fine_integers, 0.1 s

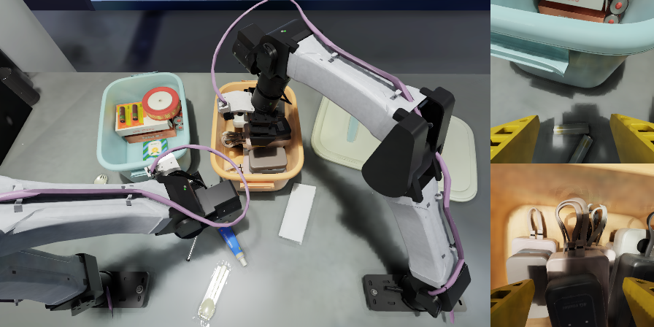R 367 8 129, 3 24 -97, 99 14 7, 82. L 222 194 74, 66 38 -64, 51 -86 2, 67. Camera -8 23 608, 49 1 -87, 1 -100 0
36704,816,12900,-19546,-22701,-3069,8222,22238,19441,7437,-25722,-7237,-12042,6691

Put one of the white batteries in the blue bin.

36872,847,11267,-19415,-22710,-3210,8264,21573,19499,3591,-26048,-7772,-11095,6608
